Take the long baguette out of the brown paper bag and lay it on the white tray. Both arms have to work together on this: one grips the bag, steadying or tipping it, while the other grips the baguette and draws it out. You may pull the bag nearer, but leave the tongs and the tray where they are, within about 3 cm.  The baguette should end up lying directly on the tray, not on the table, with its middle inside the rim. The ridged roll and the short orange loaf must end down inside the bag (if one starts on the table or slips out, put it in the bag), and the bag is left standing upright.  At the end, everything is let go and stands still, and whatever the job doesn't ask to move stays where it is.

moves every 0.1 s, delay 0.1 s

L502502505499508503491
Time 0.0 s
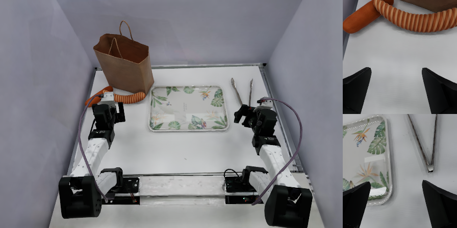C560 R586708369498541591597522492083 L420707373481544588598512515083

L504503511498515505491
L507504516497522507493
L508501520498526508500
L511492525502530509500
L513485528504531509500
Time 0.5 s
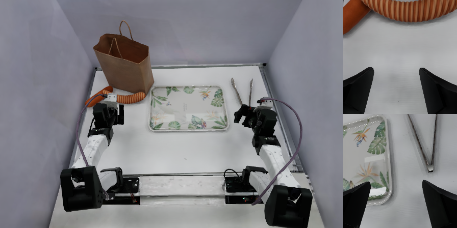C560 R586708369498541591597522492083 L421714375494553585598518495075

L513484529505532509500
L514484529505533509500
L513487527504533509500
L513489525503533509500
L514493522501533509500
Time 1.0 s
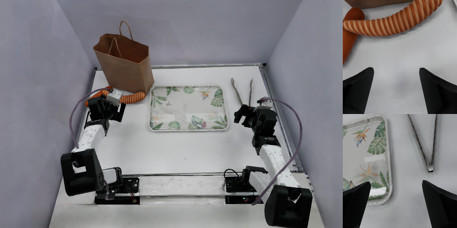C560 R586708369498541591597522492083 L423713384518554583589527464075

L514495519500532509500
L514497517499532508500
L514498516499532508500
L513499515499532507500
L513500514498532507500
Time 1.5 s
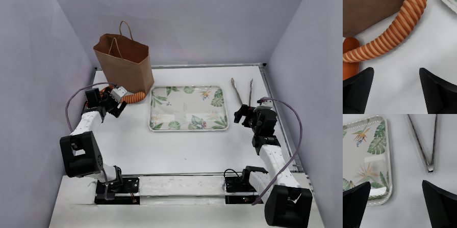C560 R586708369498541591597522492083 L425714392537559572569535436075

L513501512498532507500
L514501511497532507500
L514503509496532506500
L514503507496532506500
L514502501496524502500
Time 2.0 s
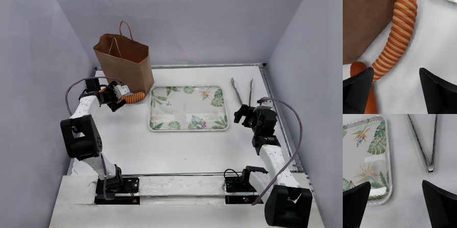C560 R586708369498541591597522492083 L426715400550567555539539417075

L515502498496523502500
L515501496496521501500
L514499501497520501500
L514500499497516499500
L516500496496515498500
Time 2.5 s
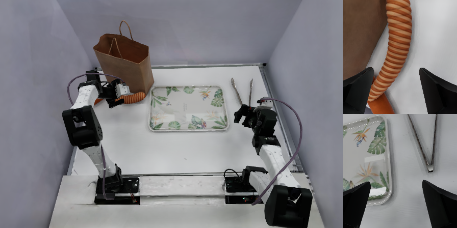C560 R586708369498541591597522492083 L426717403555572542518539410075

L516499497496516498500
L516498501496517499500
L516499501496517499500
L516500496496513498500
L514499492496509497500
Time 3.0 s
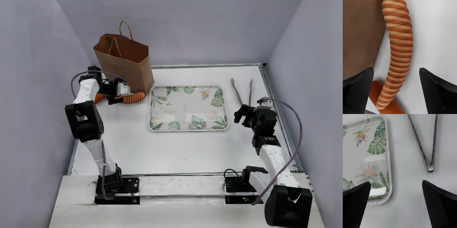C560 R586708369498541591597522492083 L427717406557575533503538407075

L512498490497505496500
L511496493497504496500
L510496495498503496500
L510496495498503496500
L509496497498502496500
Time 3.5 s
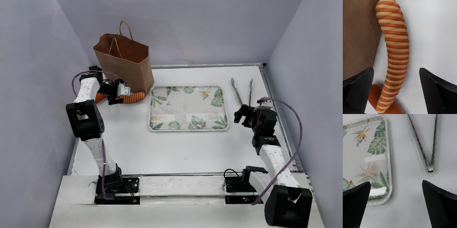C560 R586708369498541591597522492083 L428718404558576529500536407075

L508497498499502496500
L506498499499501497500
L503500499
hold
hold
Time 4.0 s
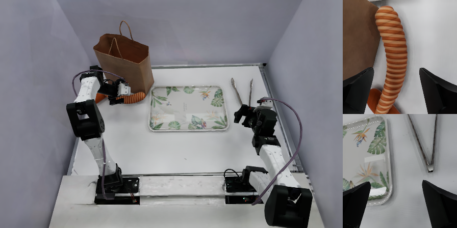C560 R586708369498541591597522492083 L430717403561574527500534406075

hold
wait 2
L498509506499501500495
L497518510497502500495
L498527513496503500500
L498533510496503500500
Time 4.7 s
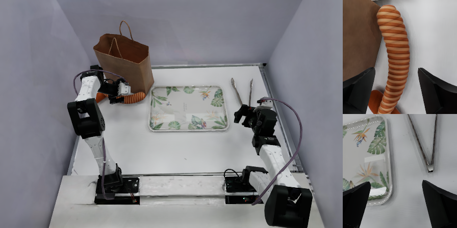C560 R586708369498541591597522492083 L430721407562574525498533406070

L499531507497502500500
L500524507
L500518509
L499514510503500502500
L499512510503500502500
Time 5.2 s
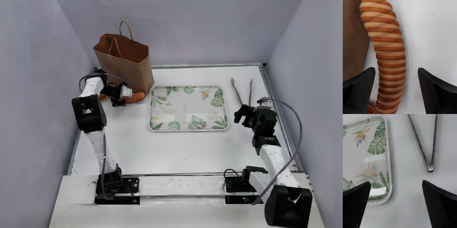C560 R586708369498541591597522492083 L430731407563575520497528404070

L499512509503500501500
L498513507
L498511505
L499510504
L499509504
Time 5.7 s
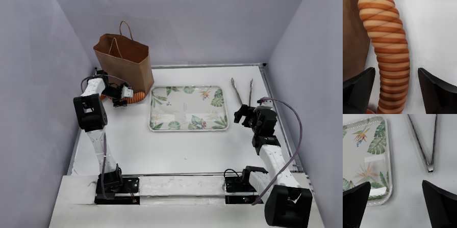C560 R586708369498541591597522492083 L430734409563575521497529404070

L499511504
L499510503
L499509502
L499506501500500501493
L499504501501500501493
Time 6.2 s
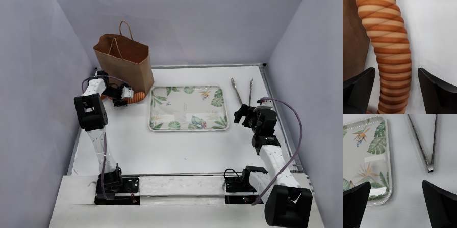C560 R586708369498541591597522492083 L430736410563575521497530405069

L499503501501500501486
L499503501501500501486
L499503500500500501486
L500503499500500501486
L500504498499500501486
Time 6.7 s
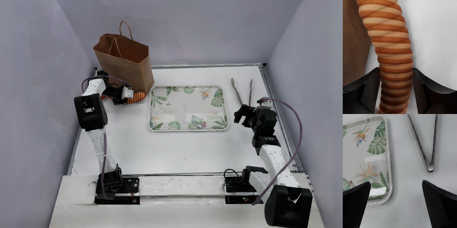C560 R586708369498541591597522492083 L430736411563575522497531405047

L500504498499500501486
L499503498499500501486
L499502498499500501493
L499502498499500501493
L499502498499500501493
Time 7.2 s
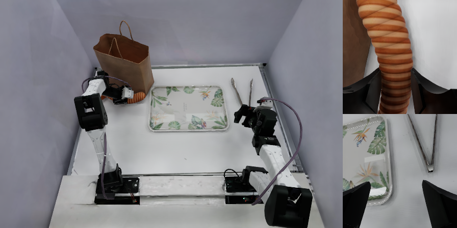C560 R586708369498541591597522492083 L430736411563575522497531405043

L499502498
L499502498
L499501498
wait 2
L499482487
L499462474
L508452461498500501490
L516443454497500500490
L526450459498501500490
L534462464497502500490
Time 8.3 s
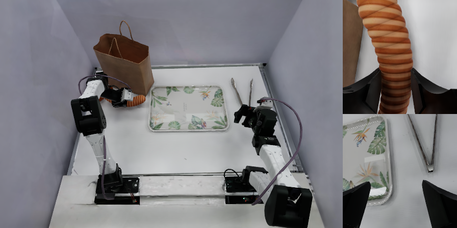C560 R586708369498541591597522492083 L433727399561577519494528404042

L538477467495501500490
L527485477495500499490
L525486479495499499490
L525483481497498499490
L531482475497499500490
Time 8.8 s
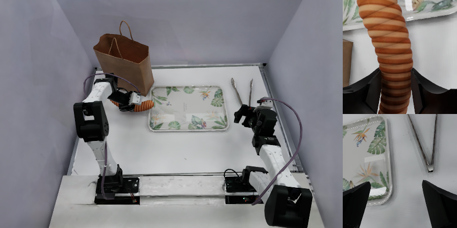C560 R586708369498541591597522492083 L446726388561579509490518402042

L528480481
L528479485500499499490
L526481485499498499490
L532484480498498500490
L527483484
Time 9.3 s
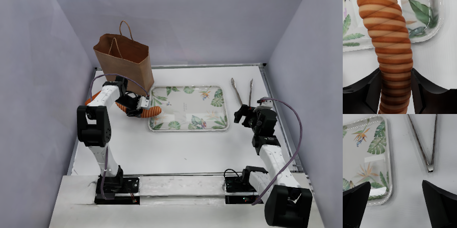C560 R586708369498541591597522492083 L458725378560580500486510401042

L528482484500498499490
L527482485499498499490
L533484482498498499490
L529484486
L529484485499498498490
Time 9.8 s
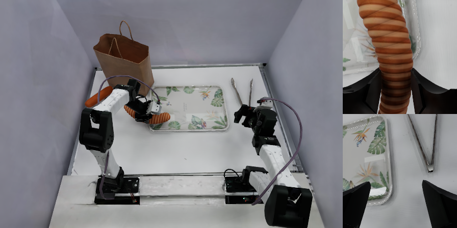C560 R586708369498541591597522492083 L470724368558581492482503402042

L528483485499497498490
L534484481498498498490
L530484485499499497490
L530484485499498497490
L530484486498497497490
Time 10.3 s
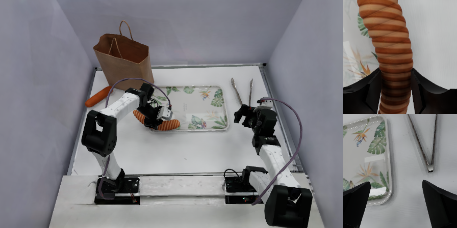C560 R586708369498541591597522492083 L481724360556582486480496402042

L536484481497498497490
L531484485499499497490
L531484485499498497490
L532484486498497497490
L537484482497498497490
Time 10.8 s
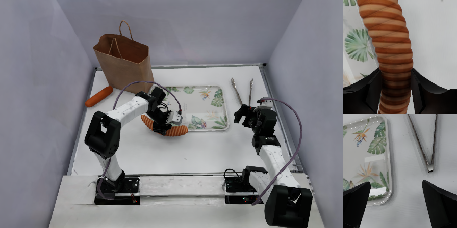C560 R586708369498541591597522492083 L491723351554582480479490403042

L532484486498499496490
L533485488498498496490
L536485489498497496490
L543485485497498496490
L539485489498499495490
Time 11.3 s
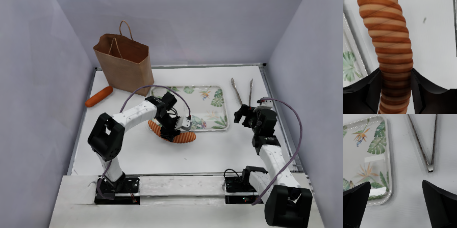C560 R586708369498541591597522492083 L502723341552581473476483404042

L538489491497498496490
L538492491496497496490
L540493489497498495490
L541501487498499495490
L536506490499498494490
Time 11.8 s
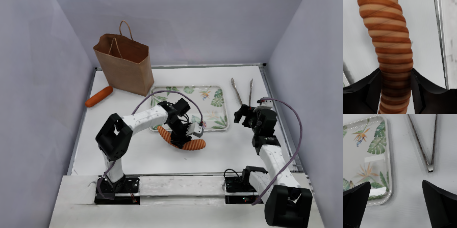C560 R586708369498542591597522492083 L513725332549581467475477406042

L530506497500497494490
L524509500500497494490
L519510501500497495490
L517511501500497495490
L516509501501498495490
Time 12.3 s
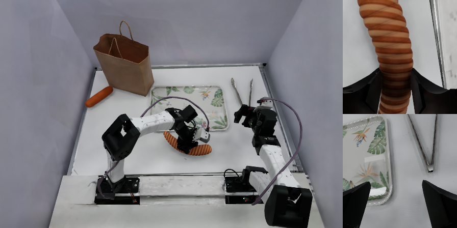C560 R586708369498542591597522492083 L519731329550580467476476406042

L516506502501498495490
L515503504502498495490
L513503505502498495490
L511504505501499495490
L510505505501499495490
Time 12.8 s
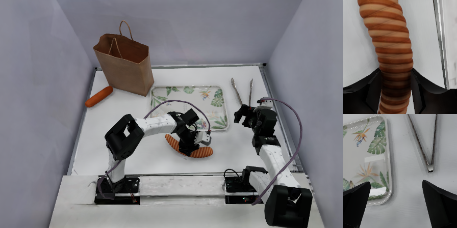C560 R586708369498542591597522492083 L520735328551580468476477406042

L510503505501499495490
L510499505501499495533
L510497505501499496533
L509496505501499496527
L508496504500499496500
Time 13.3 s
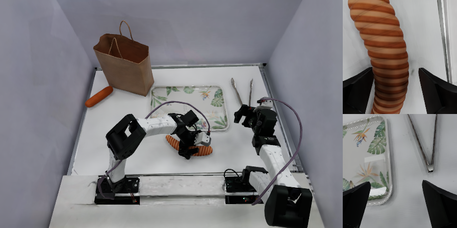C560 R586708369498542591597522492083 L521737328551580468476477406074

L508495504500499496500
L508495504500499496500
L506495503
L505496502
L503496501
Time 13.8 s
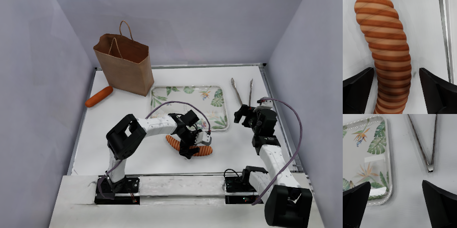C560 R586708369498542591597522492083 L522736329553579469477479405074

L502497500
L502497500
L502497500
L501498501
L501498501
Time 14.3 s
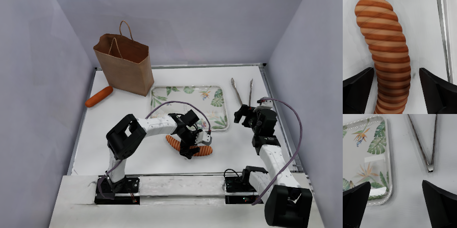C560 R586708369498542591597522492083 L523736329554578468476478405074

L501498501
hold
hold
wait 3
L500478505
L501455510
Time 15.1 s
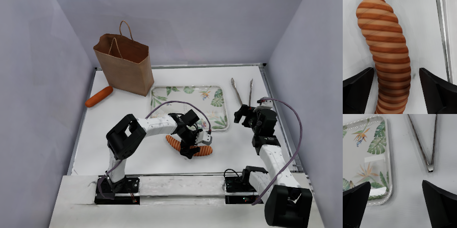C560 R586708369498542591597522492083 L523735329555578468476478405074

L495443516501499501500
L483442518502497502500
L463461517502495504500
L451476517502493505500
L450486518504493505500
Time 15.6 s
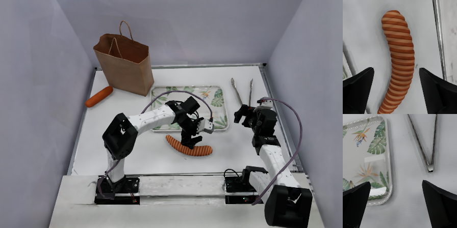C560 R586708369498542591597522492083 L522718338558577474481481404074

L449495518504492505500
L448501517505493506500
L447504519506492506500
L459503514506495506500
L459502515506494505500
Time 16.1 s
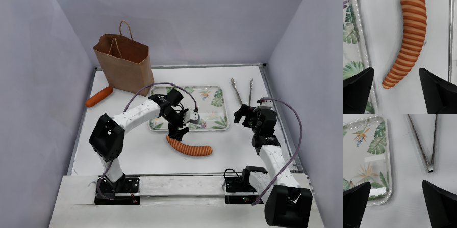C560 R586708369498542591597522492083 L506716347559579483493484402074

L459502515507494505500
L452504518507493506500
L459503515506494505500
L460502516507494505500
L458504514506494506500
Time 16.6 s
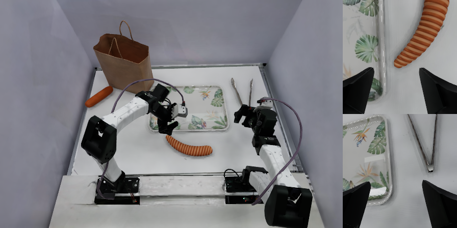C560 R586708369498542591597522492083 L494715355560580493503489401074

L452504517506493506500
L460503514506494505500
L460503514506494506500
L459504512505495506500
L454503517506493506500
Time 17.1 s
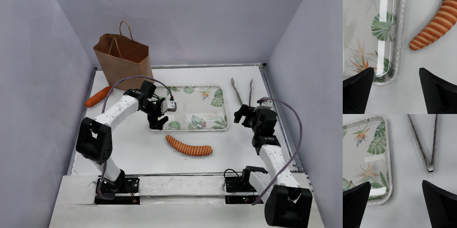C560 R586708369498542591597522492083 L483716362559581502512495401074

L460503513505494506500
L460503512505494506500
L461503511505495506500
L455503515505493506500
L461503511505494505500
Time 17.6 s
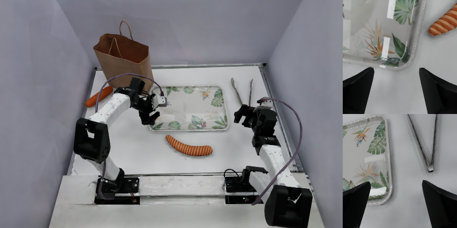C560 R586708369498542591597522492083 L469716370557581513522500402074

L462503512505494506500
L463502514505495505500
L457502518506493506500
L463502516505494505500
L464502519506494505500
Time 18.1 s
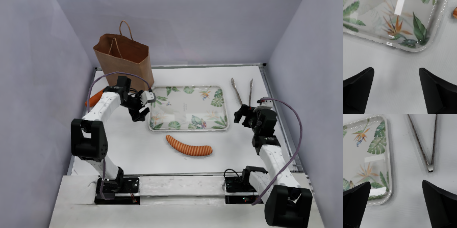C560 R586708369498542591597522492083 L455716376553582522533504406074

L464502522506494505500
L458502527507493506500
L464503522506494505500
L464503522506494505500
L464503522506494505500
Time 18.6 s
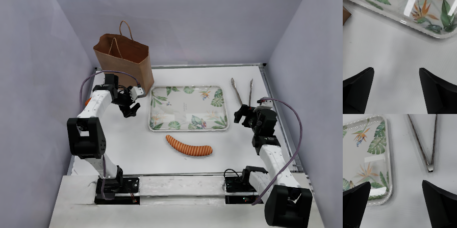C560 R586708369498542591597522492083 L444716383550581531541509409074

L458503527506492506500
L464503522505493505500
L464503522505493505500
L463502522505493505500
L456502527506492506500
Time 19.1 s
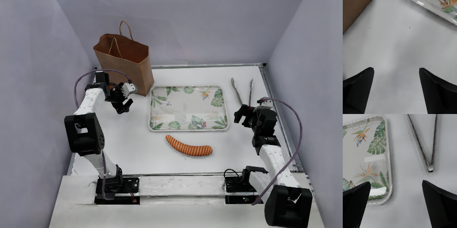C560 R586708369498542591597522492083 L433716391546580539548514414074

L463502522505493506500
L463503521505493506500
L463502521505493505500
L456502526505492506500
L462503521504493505500
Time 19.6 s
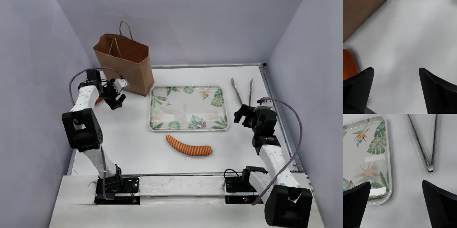C560 R586708369498542591597522492083 L420716399540578548556520420074

L462503521504493505500
L463503521504492505500
L458501525505491506500
L462502520505492505500
L465502517504492505500
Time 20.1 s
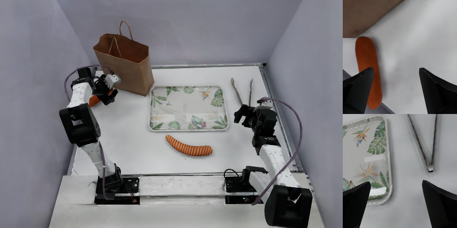C560 R586708369498542591597522492083 L407717408534576555563525426074

L471502514503493504500
L473501515503493504500
L474502513502493504500
L477503510501494504500
L480502508501494504500
